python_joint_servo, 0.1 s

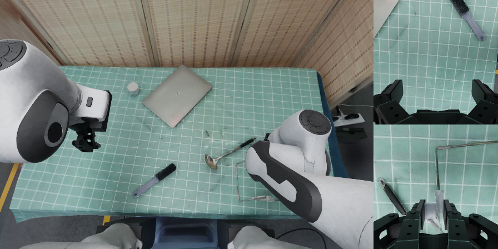R joints -7 -20 -1 -170 0 149 41, 314 -292 130, -1 0 -100, -100 6 1, 22. L joints 0 -42 0 -152 0 113 46, 335 248 332, 3 0 -100, -100 1 -3, 85. Camera 139 -15 874, 37 2 -93, 2 -100 -1
right.servo_j([-0.119, -0.352, -0.018, -2.970, -0.008, 2.606, 0.721])
right.gripper.move(0.022)
left.servo_j([-0.002, -0.727, -0.007, -2.661, -0.004, 1.965, 0.795])
left.gripper.move(0.085)

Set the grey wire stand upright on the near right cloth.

right.servo_j([-0.117, -0.324, -0.017, -2.971, -0.008, 2.641, 0.723])
right.gripper.move(0.000)
